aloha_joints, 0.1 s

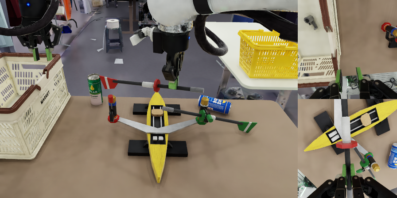R joints 23 7 13 -97 -6 105 -29, 502 -76 241, 4 -5 -100, 92 -38 5, 10. L joints -8 10 2 -82 -3 82 -10, 553 328 299, -21 -1 -98, 7 -100 0, 32. Camera -93 -8 585, 83 1 -56, 2 -100 2
[-0.143, 0.169, 0.026, -1.438, -0.049, 1.425, -0.169, 0.36, 0.395, 0.119, 0.223, -1.699, -0.098, 1.825, -0.511, 0.12]

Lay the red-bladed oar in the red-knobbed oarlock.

[-0.143, 0.169, 0.026, -1.438, -0.049, 1.425, -0.169, 0.37, 0.427, 0.208, 0.242, -1.583, -0.119, 1.771, -0.511, 0.00]
